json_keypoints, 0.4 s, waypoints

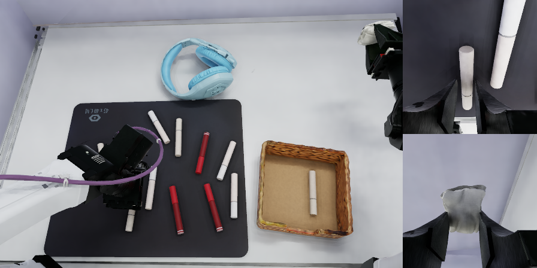R 503 -363 218, 100 -6 -6, -6 1 -100, 37. L 186 181 21, 19 0 -98, -5 -100 -1, 22. Camera 10 -17 737, 44 5 -89, 2 -100 -4
{"right": {"points": [383.7, -355.2, 224.5, 504.9, -363.1, 246.3, 501.6, -362.7, 188.9]}, "left": {"points": [162.5, 181.1, 138.9, 184.7, 160.0, 20.9, 186.9, 202.1, 21.4]}}

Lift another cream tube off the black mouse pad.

{"right": {"points": [384.7, -278.3, 225.2, 504.0, -262.3, 227.8, 502.8, -262.4, 207.8]}, "left": {"points": [163.9, 180.7, 149.0, 187.3, 169.0, 31.4, 188.2, 189.0, 31.3]}}
